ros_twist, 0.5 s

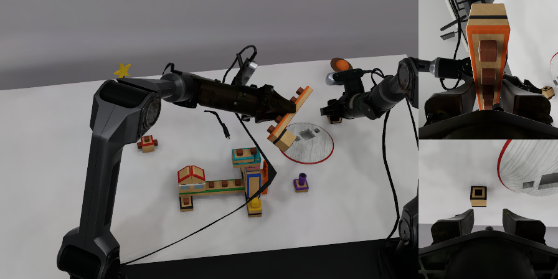R 472 -296 78, 66 8 -75, -12 99 1, 44. L 324 -108 238, -9 -95 -30, 36 25 -90, 31. Camera -489 151 1047, 68 -7 -73, -11 -99 0

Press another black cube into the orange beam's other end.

right_twist: {linear: {x: 0.017, y: -0.013, z: -0.029}, angular: {x: 0.00, y: 0.03, z: -0.03}}
right_gripper: {position: 0.044}
left_twist: {linear: {x: -0.001, y: 0.000, z: 0.001}, angular: {x: 0.00, y: 0.00, z: 0.00}}
left_gripper: {position: 0.000}
